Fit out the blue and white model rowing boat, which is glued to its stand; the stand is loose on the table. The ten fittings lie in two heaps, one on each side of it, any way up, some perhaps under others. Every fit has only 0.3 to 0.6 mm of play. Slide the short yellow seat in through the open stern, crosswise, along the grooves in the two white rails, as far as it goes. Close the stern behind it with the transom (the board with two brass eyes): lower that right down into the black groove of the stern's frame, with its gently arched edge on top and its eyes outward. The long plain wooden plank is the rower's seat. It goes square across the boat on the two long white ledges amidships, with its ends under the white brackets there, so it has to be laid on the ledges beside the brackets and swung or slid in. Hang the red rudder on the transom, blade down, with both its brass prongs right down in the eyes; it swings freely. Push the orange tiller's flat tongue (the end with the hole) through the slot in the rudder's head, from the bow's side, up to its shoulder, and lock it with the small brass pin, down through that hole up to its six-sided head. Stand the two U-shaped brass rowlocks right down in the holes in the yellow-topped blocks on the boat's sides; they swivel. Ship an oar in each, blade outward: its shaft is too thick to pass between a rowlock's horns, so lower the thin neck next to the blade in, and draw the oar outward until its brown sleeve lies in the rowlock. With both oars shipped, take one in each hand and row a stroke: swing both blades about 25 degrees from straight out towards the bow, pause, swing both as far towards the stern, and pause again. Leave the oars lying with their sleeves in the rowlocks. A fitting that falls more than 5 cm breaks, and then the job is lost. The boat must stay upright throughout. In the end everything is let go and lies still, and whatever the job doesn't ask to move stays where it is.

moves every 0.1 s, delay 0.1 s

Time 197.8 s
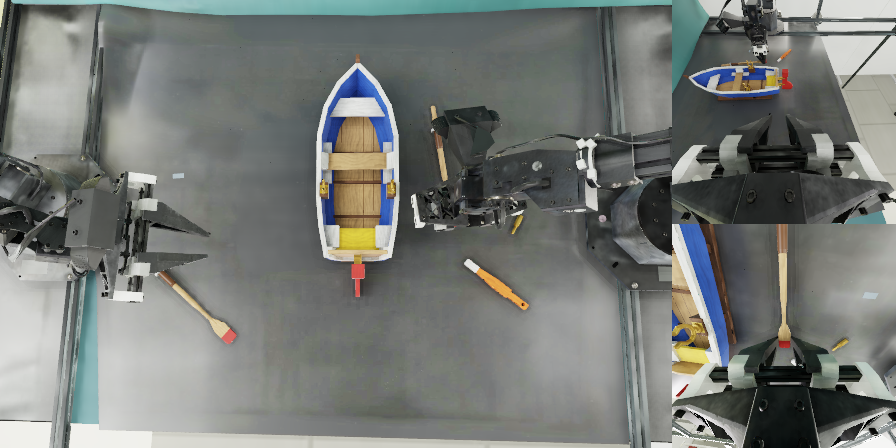C580 R537699290494600500599506514018 L451662274584554495495499400022

R505505501
R502503500
R501502500
hold
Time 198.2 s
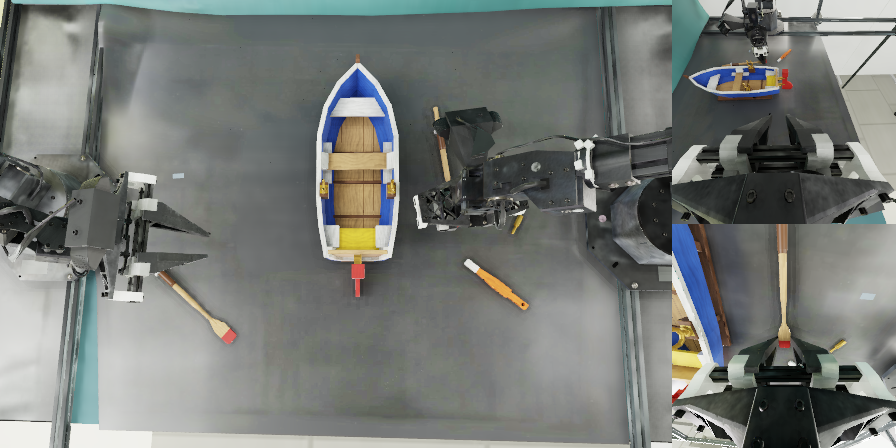C580 R538700291495600500599505514018 L451662274584554495495499400022

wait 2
R501502500
R500504501
R500505501
R500505501
R500505500
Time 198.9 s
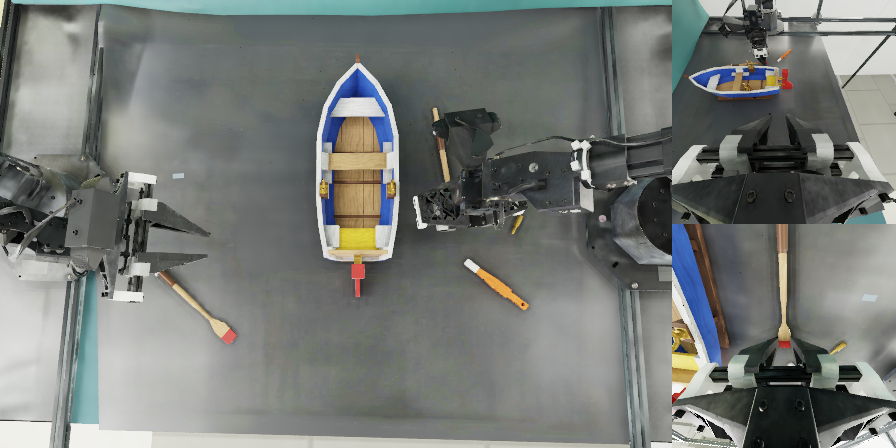C580 R538701291496600500599504515018 L451662274584554495495499400022

R500504500
R500504500
R500503500
R501503499
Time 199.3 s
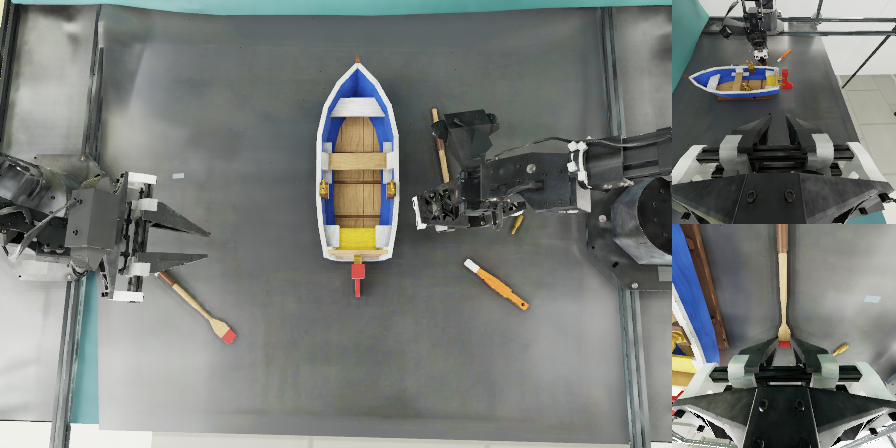C580 R538703291495600500599505515018 L451662274584554495495499400022

R500500500
hold
R500499500
R500498500
R500497500
R500497500
R499497500
R499497500
R498497500
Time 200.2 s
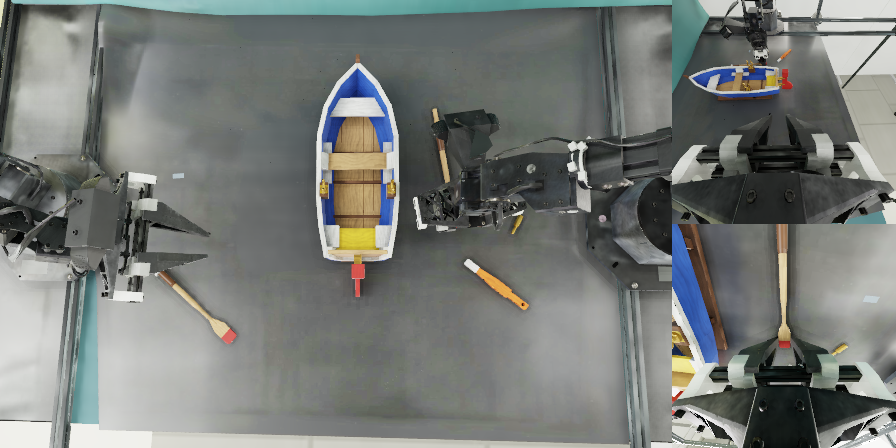C580 R538703291496600500599504515018 L451662274584554495495499400022

R498497500500500501514
R498497500500500501511
R498498500500500501508
hold
hold
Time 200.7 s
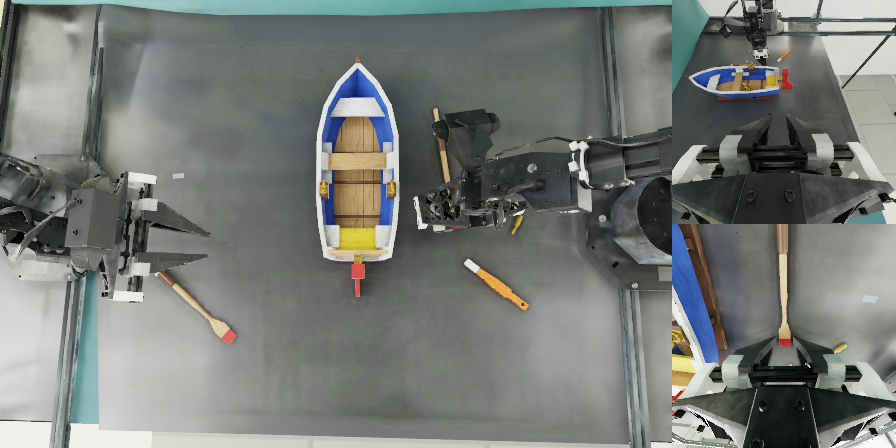C580 R539702291496600500599504515028 L451662274584554495495499400022

hold
R499496500
R499493500
R499487500
R499483500
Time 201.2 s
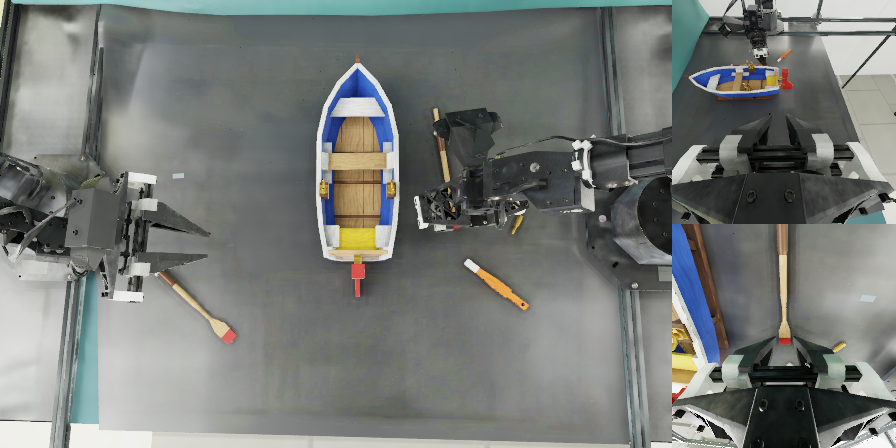C580 R539701291496600500599504515028 L451662274584554495495499400022

R501477495500497501500
R505474489500493500500
R509478480500486500500
R513485472500481499500
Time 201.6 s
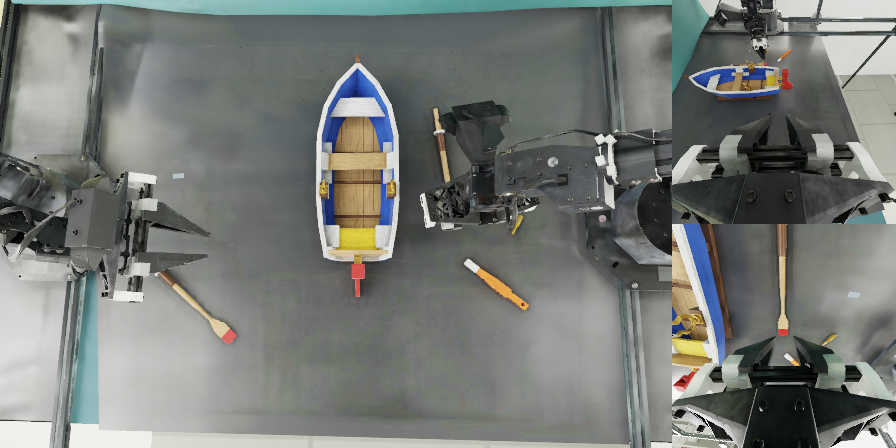C580 R540693290496600500598504519028 L451662274584554495495499400022

R516490469500479499500
R520494469500479497500
R521496471501479497500
R521498472501479497500
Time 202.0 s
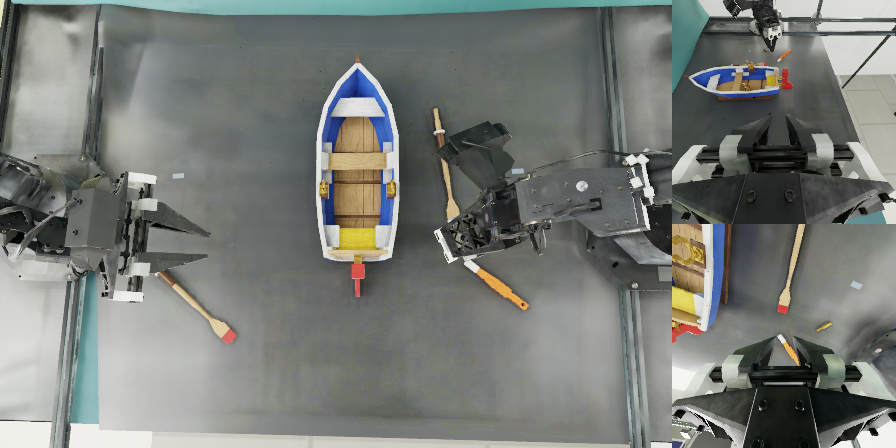C580 R544689280496600499591504542028 L451662274584554495495499400022

R520499472501478498500
R520499473501478498500
R515501482500486498500
R513502485500488498500
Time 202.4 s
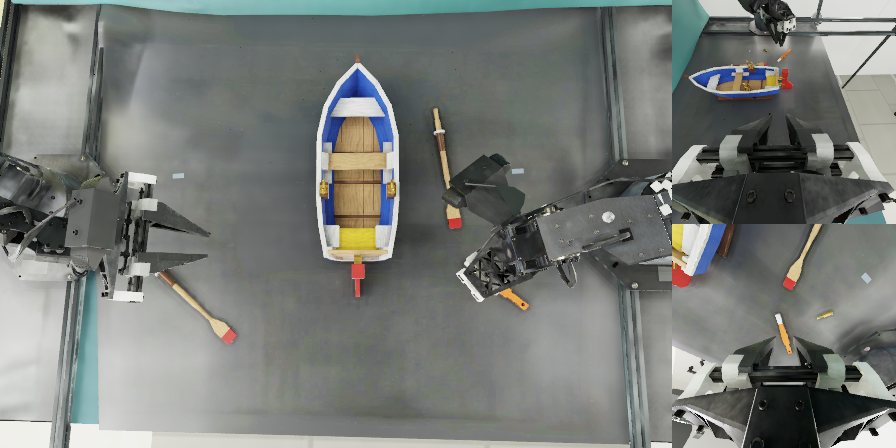C580 R550687271498600498578503563028 L451662274584554495495499400022

R513504486501488498500
R513503483501486499500
R511504488501490499500
R508507494501494499500
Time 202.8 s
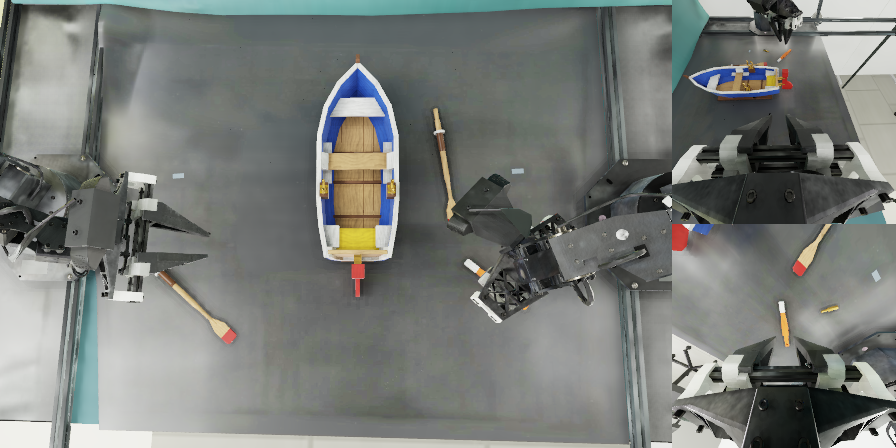C580 R553687266498600498569503573028 L451662274584554495495499400022

R505510497501496498500
R505512496501495498500
R506513496501495498500
R506513495501496498500
